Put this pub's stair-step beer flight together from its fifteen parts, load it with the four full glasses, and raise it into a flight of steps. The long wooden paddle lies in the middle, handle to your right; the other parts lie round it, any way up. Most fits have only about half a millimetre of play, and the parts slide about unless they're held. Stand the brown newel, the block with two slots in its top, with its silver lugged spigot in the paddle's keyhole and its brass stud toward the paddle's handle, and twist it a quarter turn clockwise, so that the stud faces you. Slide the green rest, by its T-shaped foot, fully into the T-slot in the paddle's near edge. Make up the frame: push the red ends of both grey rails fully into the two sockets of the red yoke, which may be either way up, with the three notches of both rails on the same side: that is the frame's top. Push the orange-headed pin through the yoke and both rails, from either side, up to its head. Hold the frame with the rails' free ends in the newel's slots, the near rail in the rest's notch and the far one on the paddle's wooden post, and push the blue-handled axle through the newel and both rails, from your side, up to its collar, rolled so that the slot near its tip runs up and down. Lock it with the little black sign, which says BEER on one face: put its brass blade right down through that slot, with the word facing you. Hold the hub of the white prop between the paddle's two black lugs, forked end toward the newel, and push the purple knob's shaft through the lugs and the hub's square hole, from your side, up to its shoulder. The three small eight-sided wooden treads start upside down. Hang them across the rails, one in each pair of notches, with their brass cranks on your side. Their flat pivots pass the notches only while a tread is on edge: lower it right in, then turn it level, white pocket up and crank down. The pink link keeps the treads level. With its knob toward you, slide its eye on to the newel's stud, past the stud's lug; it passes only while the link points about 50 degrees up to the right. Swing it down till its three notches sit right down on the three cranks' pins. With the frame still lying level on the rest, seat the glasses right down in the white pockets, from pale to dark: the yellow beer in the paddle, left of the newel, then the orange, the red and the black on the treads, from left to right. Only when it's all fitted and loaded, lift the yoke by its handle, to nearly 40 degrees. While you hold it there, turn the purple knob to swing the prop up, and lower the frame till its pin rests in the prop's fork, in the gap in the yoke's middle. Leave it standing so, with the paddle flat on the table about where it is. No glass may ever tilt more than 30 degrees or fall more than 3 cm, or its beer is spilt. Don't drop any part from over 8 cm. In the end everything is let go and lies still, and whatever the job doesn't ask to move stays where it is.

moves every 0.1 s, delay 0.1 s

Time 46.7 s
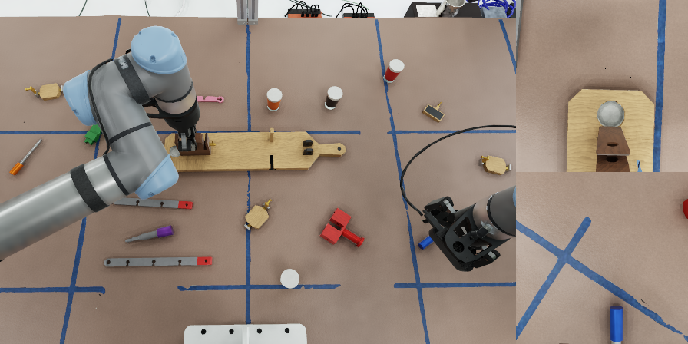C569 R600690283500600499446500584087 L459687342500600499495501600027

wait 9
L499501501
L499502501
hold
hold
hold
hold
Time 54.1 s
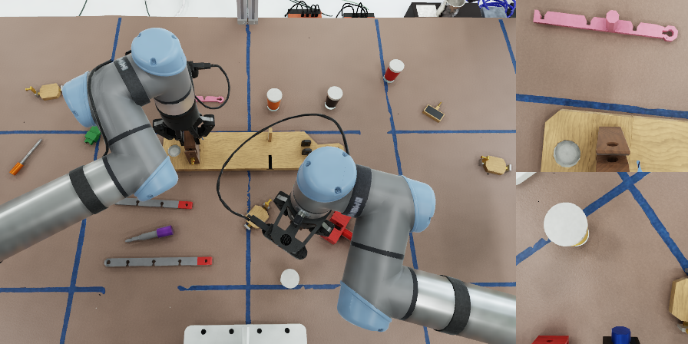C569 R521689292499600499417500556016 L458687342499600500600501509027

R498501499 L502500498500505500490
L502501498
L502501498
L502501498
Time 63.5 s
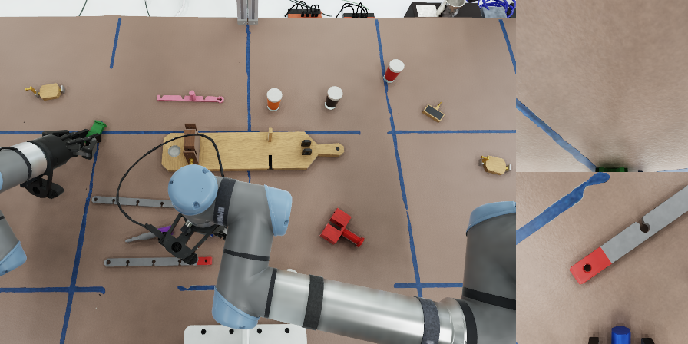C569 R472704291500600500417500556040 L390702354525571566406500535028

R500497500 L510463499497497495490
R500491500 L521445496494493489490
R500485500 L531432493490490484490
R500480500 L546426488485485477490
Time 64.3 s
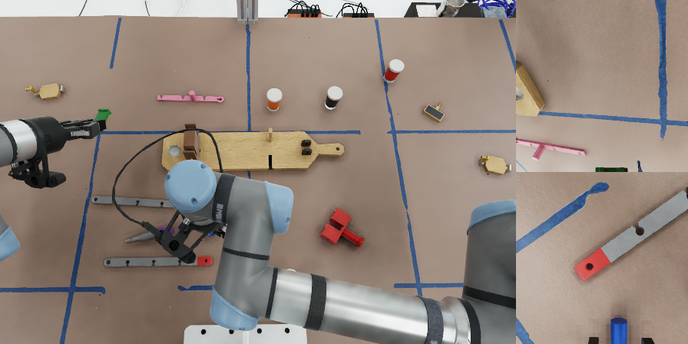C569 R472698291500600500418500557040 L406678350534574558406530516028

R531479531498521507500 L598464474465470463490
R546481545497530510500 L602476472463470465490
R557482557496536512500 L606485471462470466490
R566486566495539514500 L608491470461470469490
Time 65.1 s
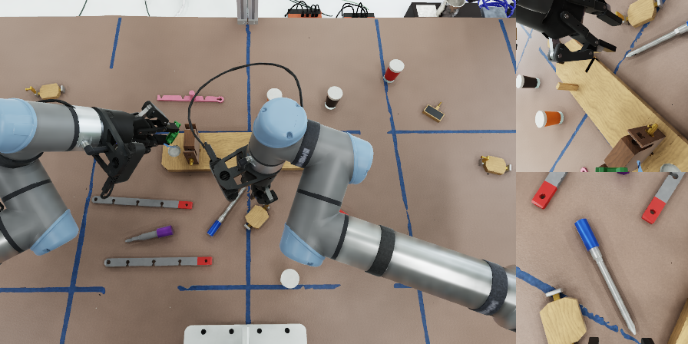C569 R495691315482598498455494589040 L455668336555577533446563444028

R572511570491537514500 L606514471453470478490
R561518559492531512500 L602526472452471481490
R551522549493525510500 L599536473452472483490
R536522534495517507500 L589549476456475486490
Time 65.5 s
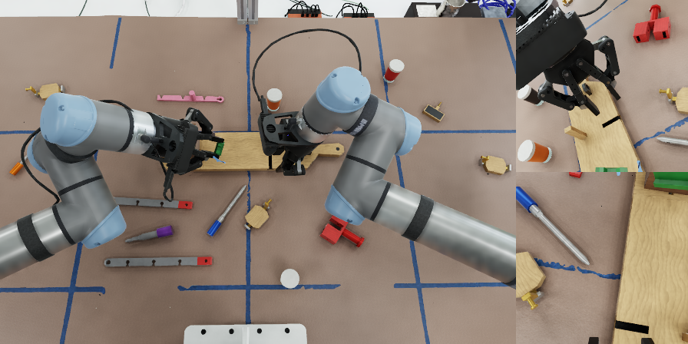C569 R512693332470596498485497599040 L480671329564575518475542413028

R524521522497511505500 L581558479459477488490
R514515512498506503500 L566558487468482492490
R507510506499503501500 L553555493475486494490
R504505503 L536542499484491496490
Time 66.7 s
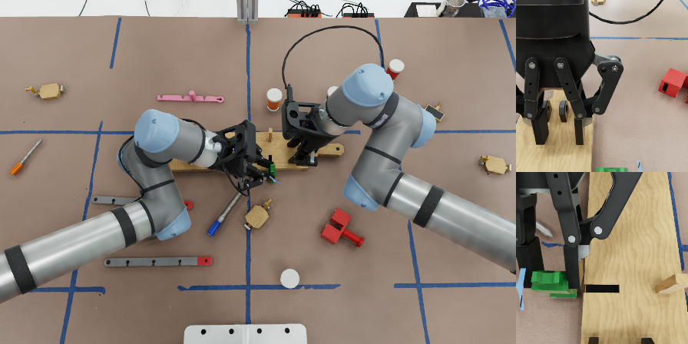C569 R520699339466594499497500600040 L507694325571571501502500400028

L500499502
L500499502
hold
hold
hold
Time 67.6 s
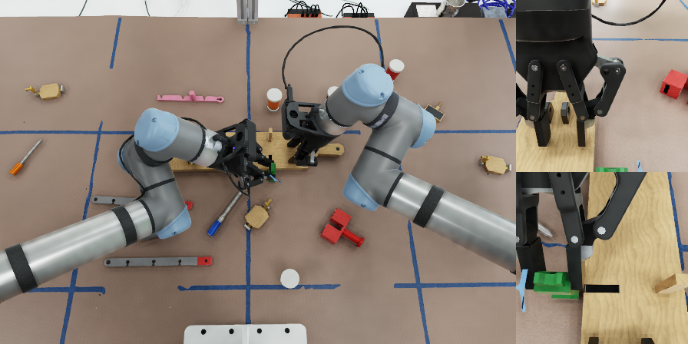C569 R520699339466594499497500600040 L507693325571570501502500400028

hold
R499500500500500500475
R499500500500500500490
hold
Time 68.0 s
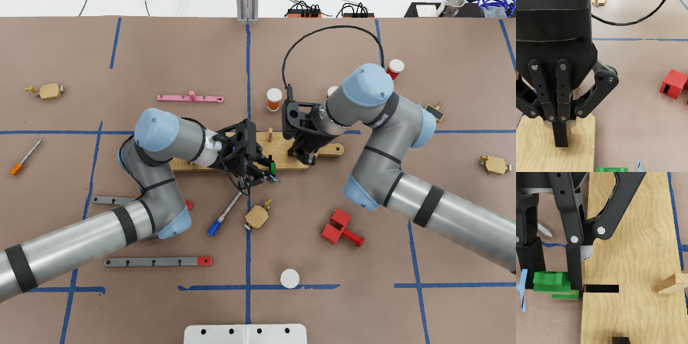C569 R520699339466594499497500600000 L507693325571570501502500400028

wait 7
R500501500
R500502500
R500503500
R500502500
hold
hold
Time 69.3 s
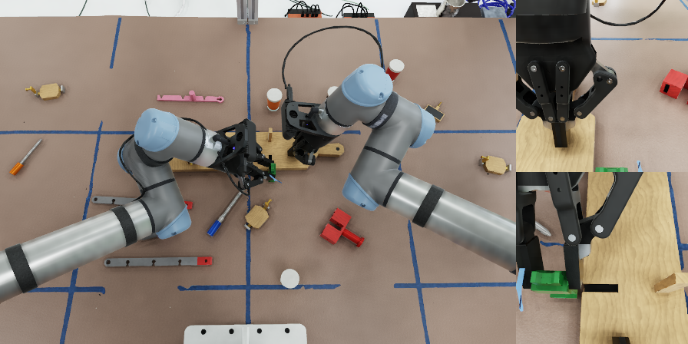C569 R520700339466594499497500600000 L507694325571571501502500400028

R499501499
hold
L499500501501499500490
L499501504502499500490
L499501505
L499501505
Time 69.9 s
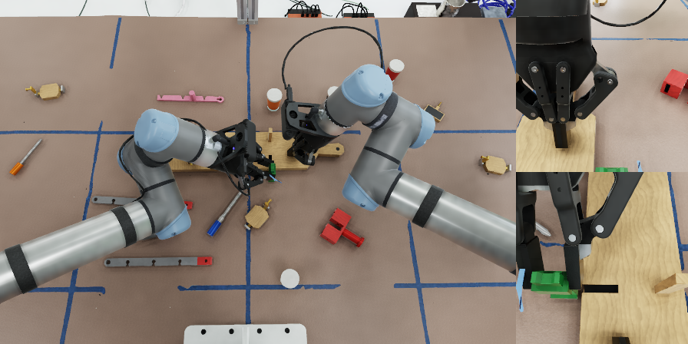C569 R519700339466594499497500600000 L507694326571570502502500400028

L499500505
L499500504
L499499504
L500498505
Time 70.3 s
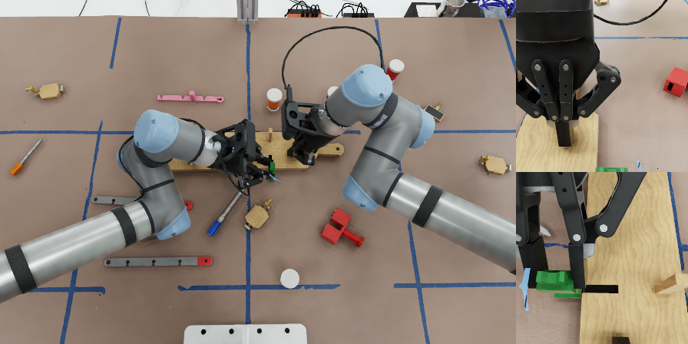C569 R519700339466594499497500600000 L507694326571571503503501400028

L500498505
L500499505
L500500504
L500501504
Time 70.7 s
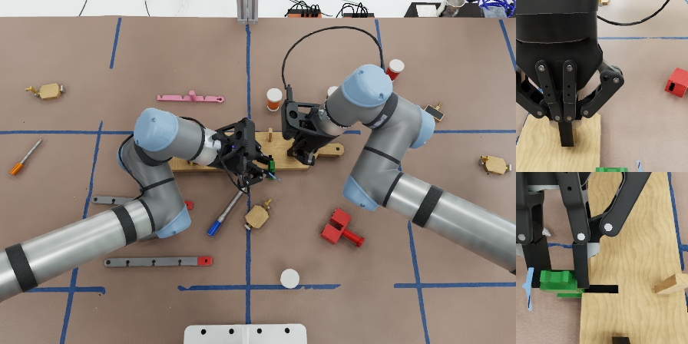C569 R519700339466594499497500600000 L507694327571570503503501400028

L500501504
L500501504
R500501499 L499500504
L499499503
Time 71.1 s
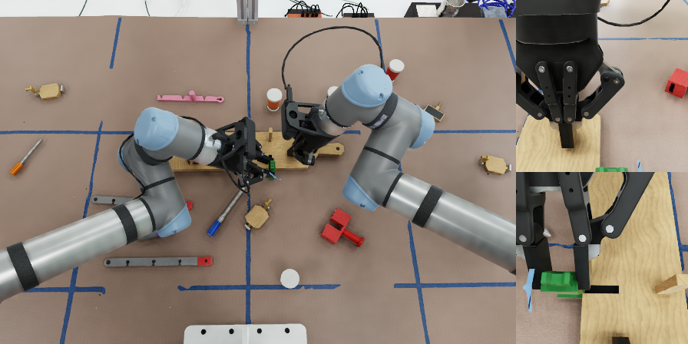C569 R519700339466594499497500600000 L507694327571570503502501400028

R501501499 L499499503
R501501499 L499499503
R501501499 L499500503
R501502499 L499501503
L500501503
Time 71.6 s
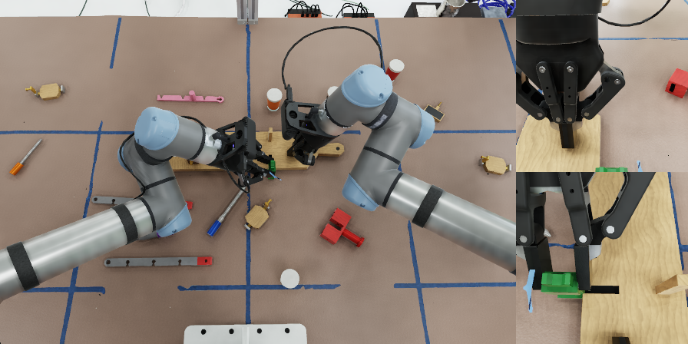C569 R519700339466594499497500600000 L507694327571570503502501400028

L500501503
L500500502
L500500502
R501501499 L500499502
L500500502
L500500502
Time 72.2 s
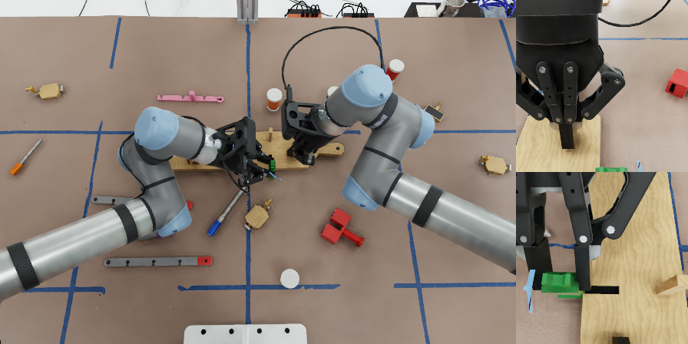C569 R519700339465594499497500600000 L507694327571570503502501400028

L499500502
L499501502
hold
L499500501
hold
R501500499
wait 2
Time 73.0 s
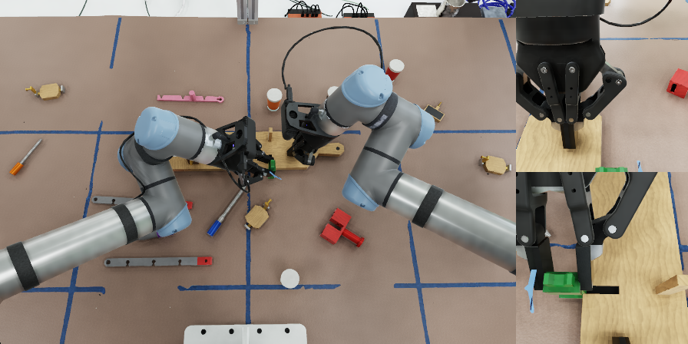C569 R519700339465594499497500600000 L507694328571570503503502400028

hold
L500500500
hold
hold
hold
R501501499
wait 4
R500501500
hold
hold
R500502500 L500500500500500499490
L499501500500500498490
L500501503
L500500506
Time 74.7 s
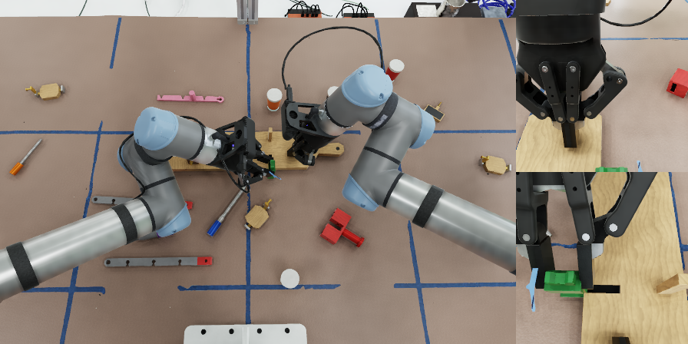C569 R519700339466594499497500600000 L507694328571570503503502400028

L500500509
L500500500
hold
R500501500
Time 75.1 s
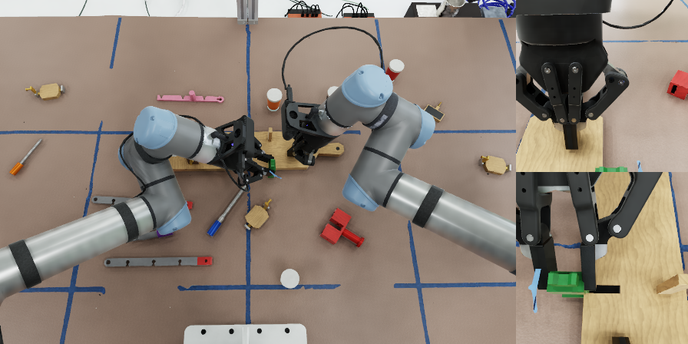C569 R519700339465594499497500600000 L507694328572569503502502400028

L500500497
L500500497
L500500498
hold
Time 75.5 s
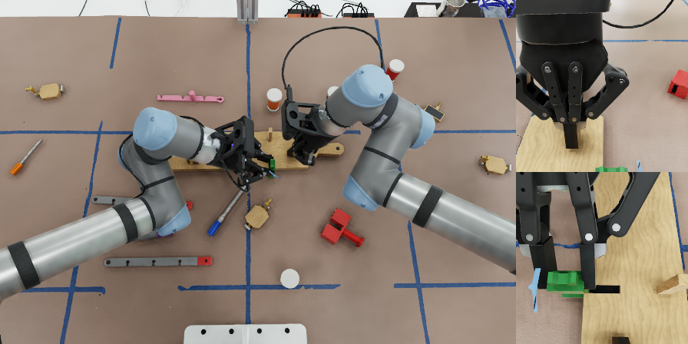C569 R519700339465594499497500600000 L507694328572569503503502400028

R500500500
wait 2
L500501500500501499490
L500501500501501499490
hold
L500501502
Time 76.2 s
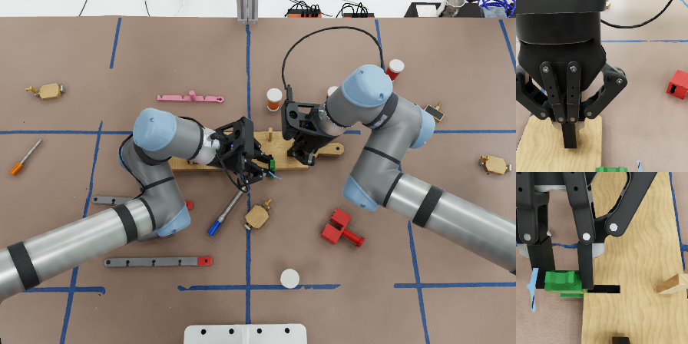C569 R519700339466594499497500600000 L507694328572569503503502400028

R500501500 L500501505
L500501507
L500500500
hold
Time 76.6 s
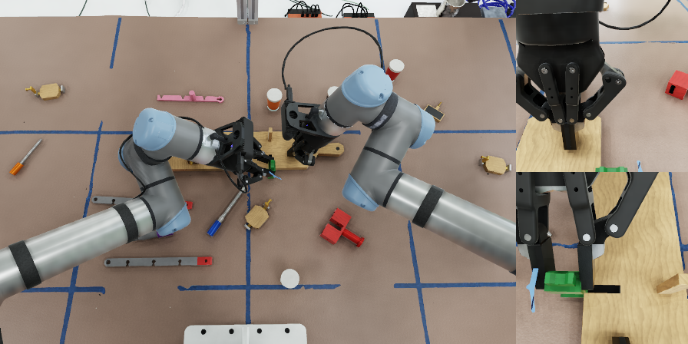C569 R519700339466594499497500600000 L507694328573568502501502400028

L499499499
hold
hold
hold
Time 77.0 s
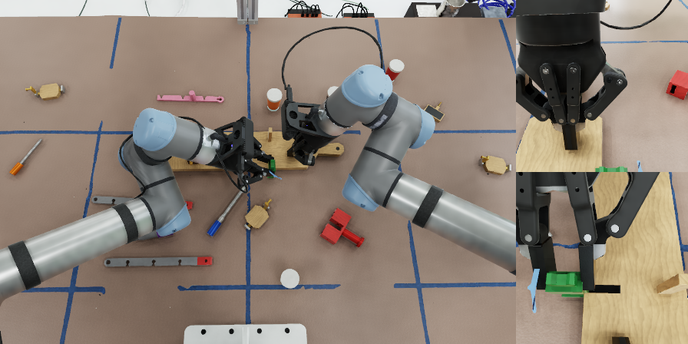C569 R519700339466594499497500600000 L507694328573569503502502400028

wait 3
L500499501
L500499503
L500499505
L500499508
L500499511
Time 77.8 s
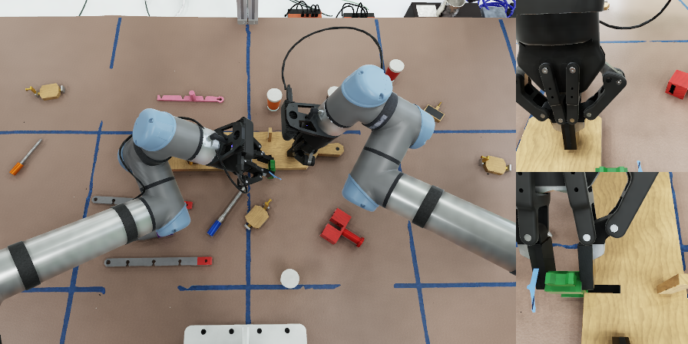C569 R519700339466594499497500600000 L507694328573569503502502400028

L500499513
L500500500
L500500500
hold
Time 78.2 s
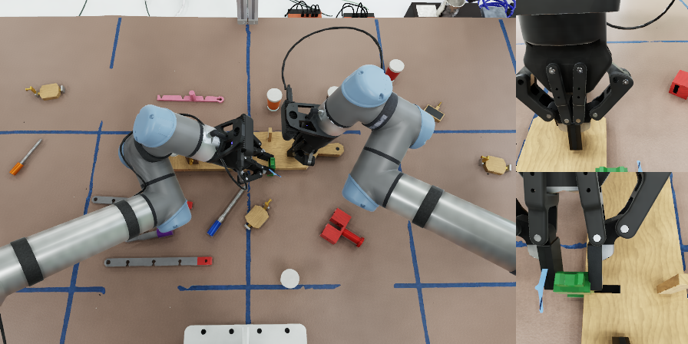C569 R519700339466594499497500600000 L507694329573569503502502400028

hold
hold
hold
hold
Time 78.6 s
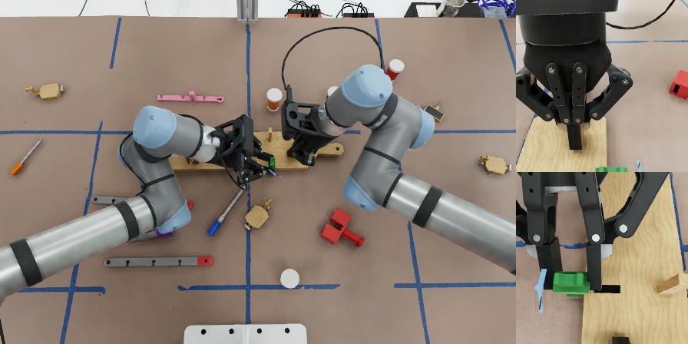C569 R519700339466594499497500600000 L507694329573569503502502400028

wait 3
L500500500500500499490
R501502501 L499500500500500498490
L499500500500500497490
L499500500500500496490
hold
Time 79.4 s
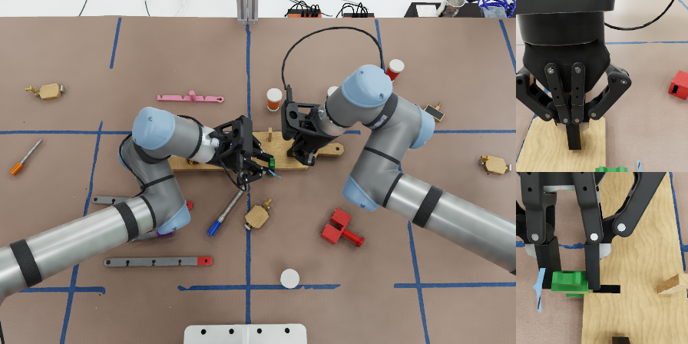C569 R519700339465594499497500600000 L507694329574568503502502400028

R501501501
L500500502
L500500504
L500500506
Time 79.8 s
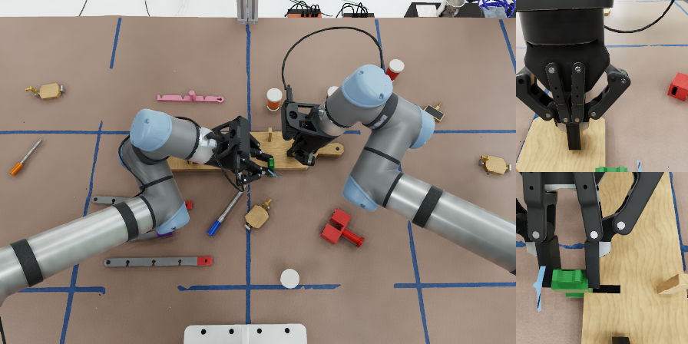C569 R519700339465594499497500600000 L507694329575566503502502400028

R501500501 L500500508
L500500510
L499500512
L500500500500500500490
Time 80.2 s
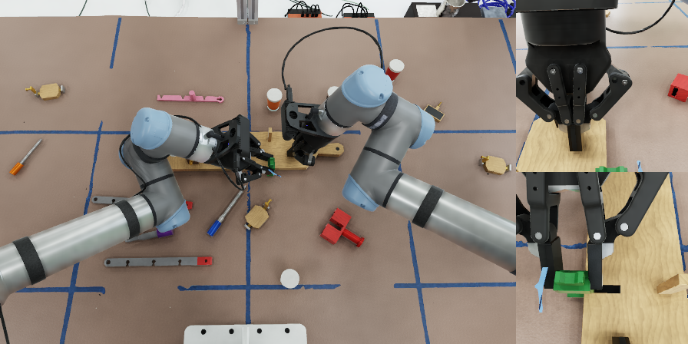C569 R519700339465594499497500600000 L507694330576565503502502400028

L500500500
hold
hold
L500500499500500500514
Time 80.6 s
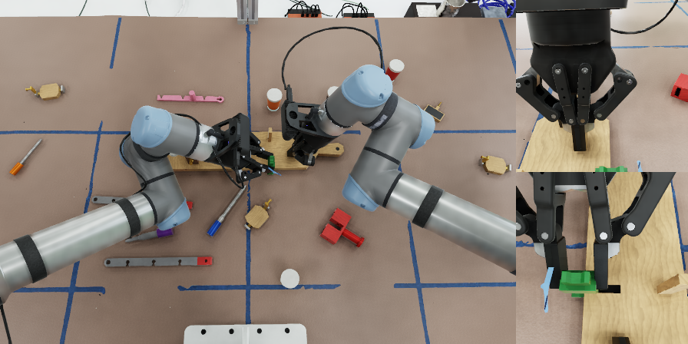C569 R519700339466594499497500600000 L507694330576565503502502400028

L500500499500500500512
L500500499500500500512
L500500499500500500512
L500500500500500500511
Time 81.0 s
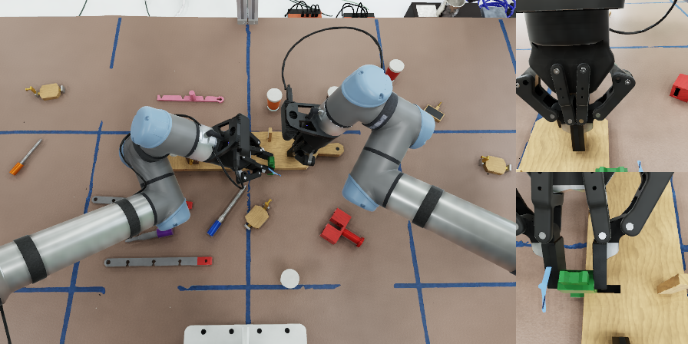C569 R519700339466594499497500600000 L507694330576565503502502400035

hold
hold
R501501501
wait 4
L501503501500500502500
L503506501499500504500
L504508501499500505500
L505510500498500506500
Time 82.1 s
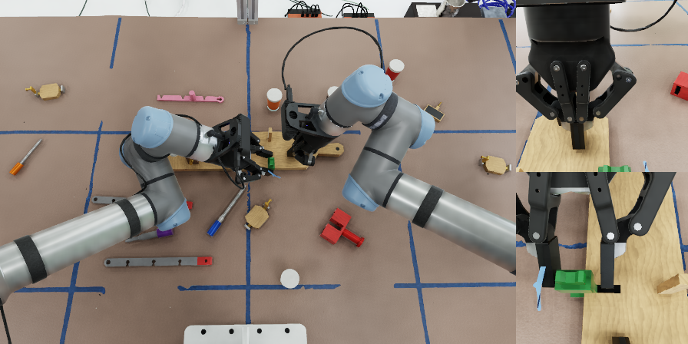C569 R519700339466594499497500600000 L507695330575566503502502400040

L505511499498500507500
L505512499498500507500
L504510502499500505500
R501502501 L504506505499500503500
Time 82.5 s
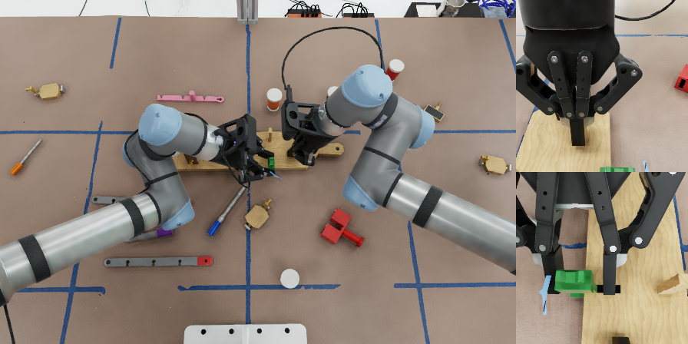C569 R519700339466594499497500600000 L508697330571570502502500400040

L503503508
L501502510
L500500513
R501501501 L500499514
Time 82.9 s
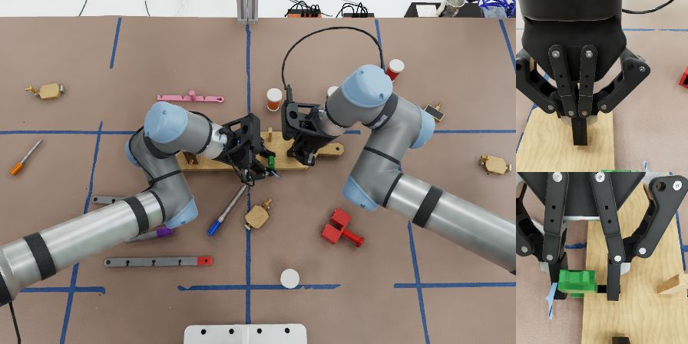C569 R519700339465594499497500600000 L509699332569572501502500400040

L500499514
L500498514
L500498512
L500498510
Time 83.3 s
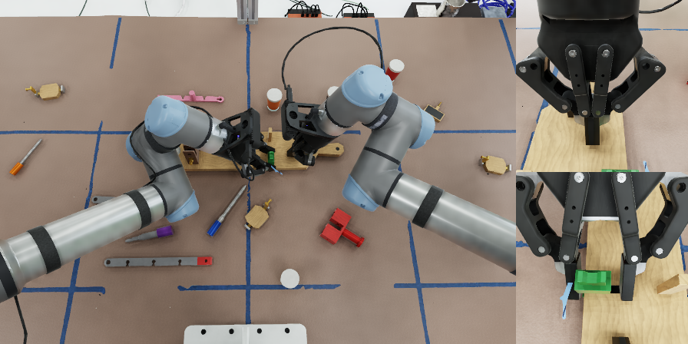C569 R519700339465594499497500600000 L508699335569572501502499400040

R501500501 L500498508
L500498507
L500498506
L500498506
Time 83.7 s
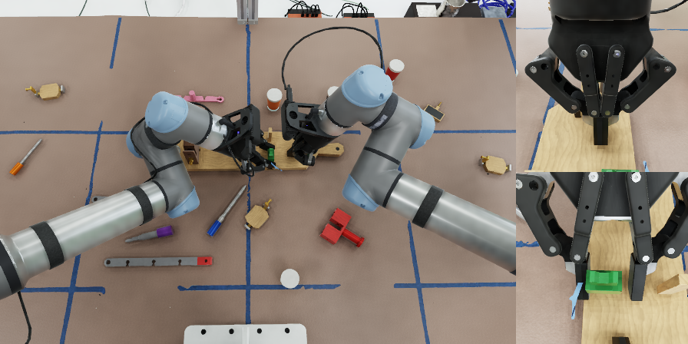C569 R519700339465594499497500600000 L508699337569572501502499400040

L500499504
L500499503
L500499502
L500499502
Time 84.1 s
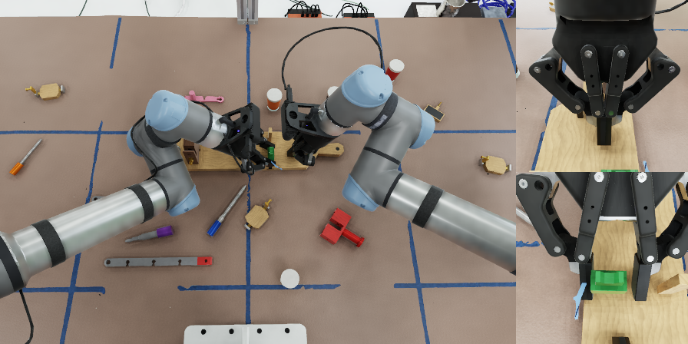C569 R519700339466594499497500600000 L508699337569572501502499400040

L500498502
L500498502
L500498502
L500498502
R501496501500501500540 L500495501501500500506
R501492501500501500540 L500491501501500500506
R501484501500500500540 L500482500500500500506
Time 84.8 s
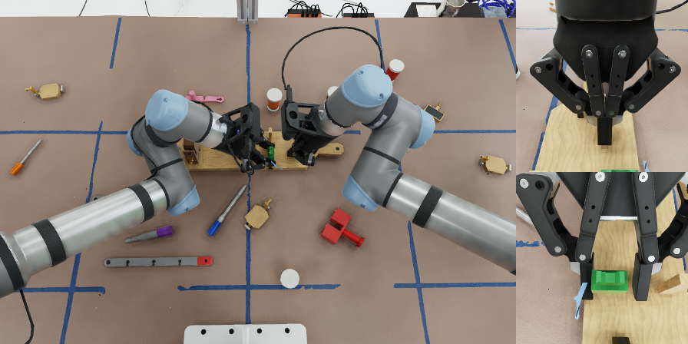C569 R519700339466594499497500600000 L509698338570572501502500400040

R500475501500500500540 L499476497500500500506
R496465499500499501535 L497472496
R491456496500499501520 L494470494501501501500
R477454487501497503509 L482472492504503502500
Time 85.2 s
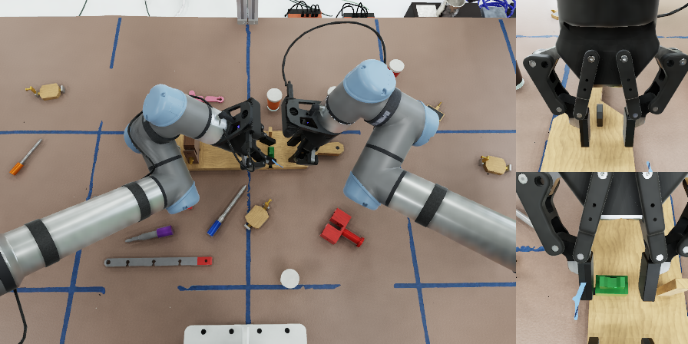C569 R519695338466594498497501600040 L509693338570572501502500400046

R465455478501496504509 L471474490507505504500
R447464466501494505500 L450476486513509506500
R432473455500493506500 L434476482517513509500
R419482447500492507500 L418479479521516511500
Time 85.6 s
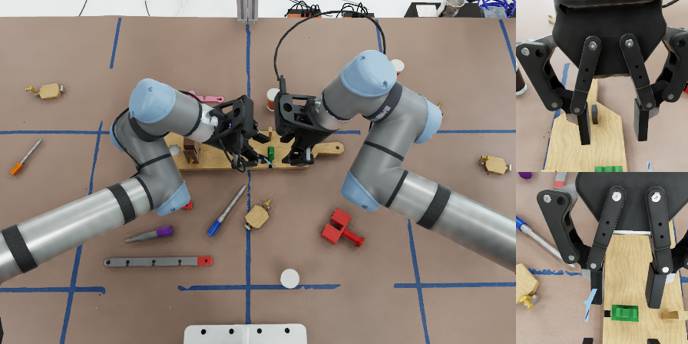C569 R512685333463593497494500600049 L502687336568574503498505400046

R413488443500492507500 L408480477524519513500
R409493440500492508500 L401483475524521514500
R407494439500493508500 L398486474524522514500
R407496439499493508500 L396489473523522514500
